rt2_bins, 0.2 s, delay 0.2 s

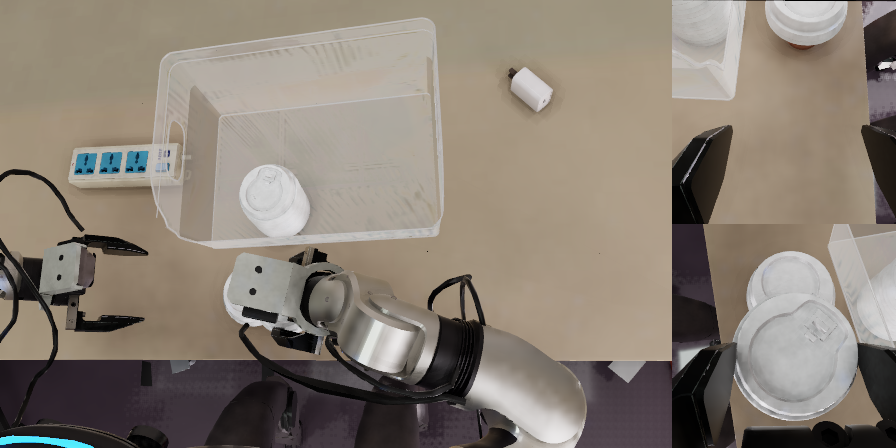R 219 5 107, 7 65 -76, 99 -11 0, 70. L 220 207 96, 11 -70 -71, -99 -16 1, 81. Camera 155 -194 705, 24 24 -94, 11 -97 -22

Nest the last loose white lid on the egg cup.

0 128 127 128 128 128 128 53 128 128 128 128 128 128 0
